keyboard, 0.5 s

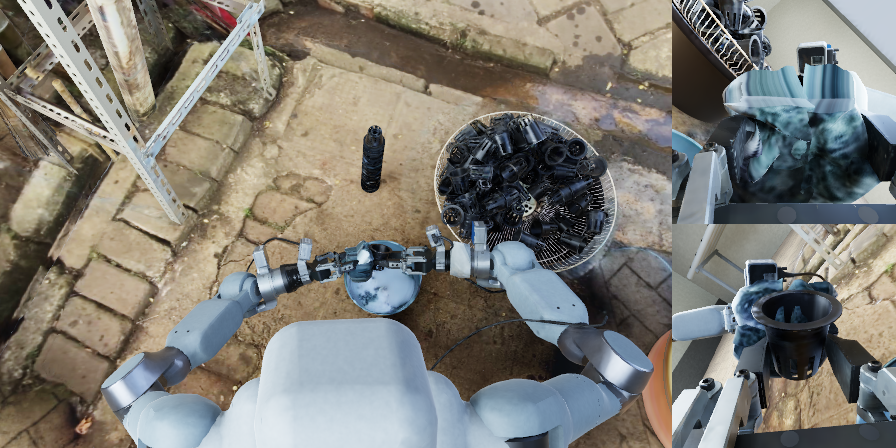R 83 1281 412, -99 14 7, 15 76 64, 39. L 40 1277 417, 96 -11 25, 7 -80 -60, 64. Camera 1545, -1 93 36, 100 2 0

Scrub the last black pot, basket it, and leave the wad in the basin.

R> r5 w6 x39 L> a1 f11 s14 x11
